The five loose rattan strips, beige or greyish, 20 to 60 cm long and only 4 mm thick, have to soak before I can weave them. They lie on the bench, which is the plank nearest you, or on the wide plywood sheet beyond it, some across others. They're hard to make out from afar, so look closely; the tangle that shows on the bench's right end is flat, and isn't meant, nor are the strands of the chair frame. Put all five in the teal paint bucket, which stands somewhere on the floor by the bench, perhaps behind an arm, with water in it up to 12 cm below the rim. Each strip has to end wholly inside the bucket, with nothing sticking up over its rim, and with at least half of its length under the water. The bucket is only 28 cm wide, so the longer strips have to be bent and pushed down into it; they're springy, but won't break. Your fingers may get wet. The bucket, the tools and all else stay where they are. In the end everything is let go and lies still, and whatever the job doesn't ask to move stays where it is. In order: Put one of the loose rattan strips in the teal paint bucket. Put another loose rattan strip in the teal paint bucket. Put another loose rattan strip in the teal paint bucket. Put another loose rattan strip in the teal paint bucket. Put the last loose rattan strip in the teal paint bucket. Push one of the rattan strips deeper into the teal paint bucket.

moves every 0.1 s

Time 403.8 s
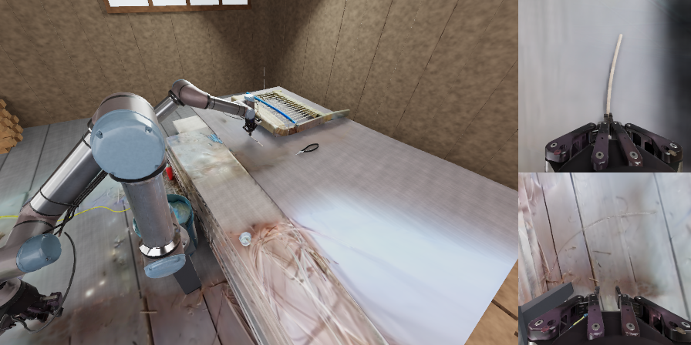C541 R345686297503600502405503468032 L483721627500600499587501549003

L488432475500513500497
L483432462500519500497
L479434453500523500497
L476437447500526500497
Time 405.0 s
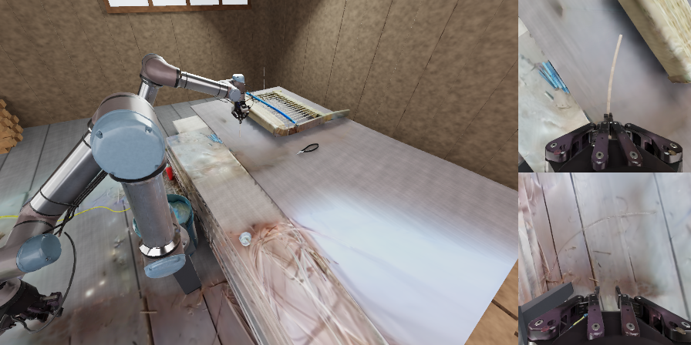C541 R345686297503600502405503468032 L467679596499600499600500494003

L496492490500505500497
L499496495
L500498497
L501499498
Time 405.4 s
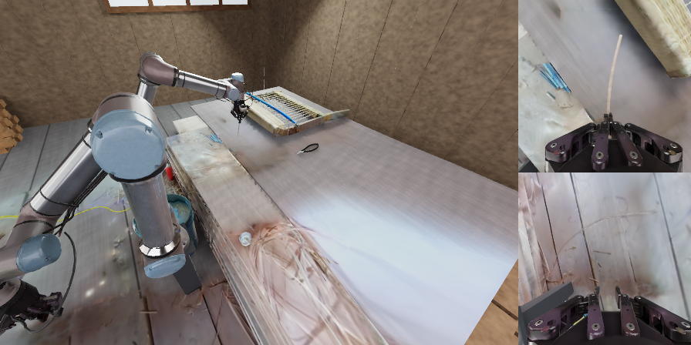C541 R345686297503600502405503468032 L466677594500600499600500491003

hold
hold
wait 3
L502501497
L506501485
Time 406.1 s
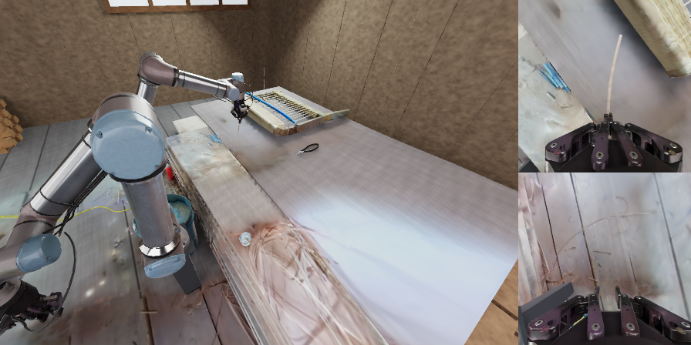C541 R345686297503600502405503468032 L467677593499600499600500491003

L514501466500501501497
L521501441500503501497
L528500415500504501497
L532500389500505502497
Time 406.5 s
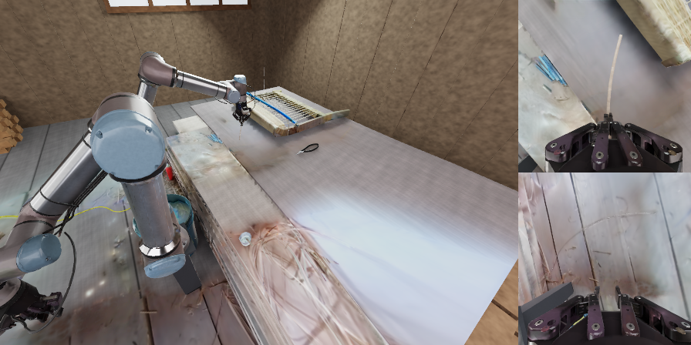C541 R345686297503600502405503468032 L472677581499600499599501489003

L531501364500506502497
L523501389500505502497
L517502373500506502497
L509503358500507502497
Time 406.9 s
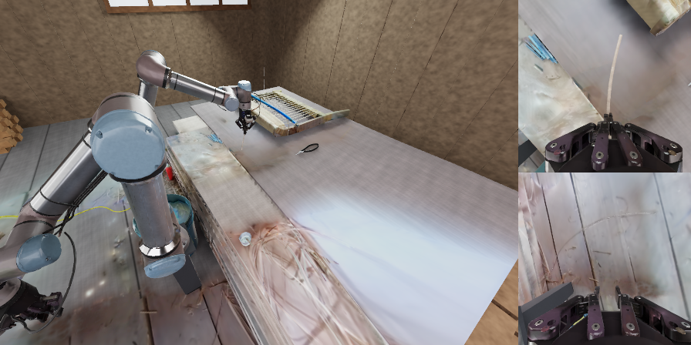C541 R345686297503600502405503468032 L478677551497600499599503484003

L504502384500506502497
L496503364500507502497
L493503399500505502497
L483504376501507502497
